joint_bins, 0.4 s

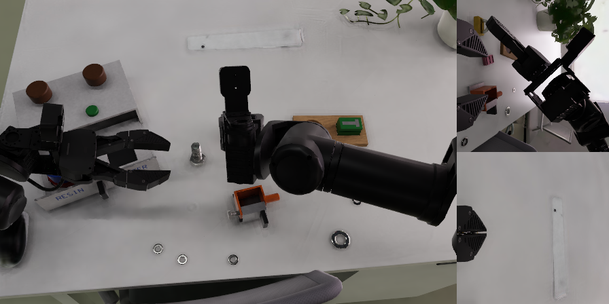R joints -63 -23 82 -86 -101 12 -65, 605 -16 62, 70 1 -71, 1 -100 0, 2. L joints -62 52 -87 -66 65 -24 -67, 476 126 131, 0 -97 -25, -100 0 0, 52. Camera 147 37 767, 47 -4 -88, -8 -100 0

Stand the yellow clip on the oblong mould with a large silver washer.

119 84 136 84 136 156 177 0 128 128 128 128 128 128 128 124
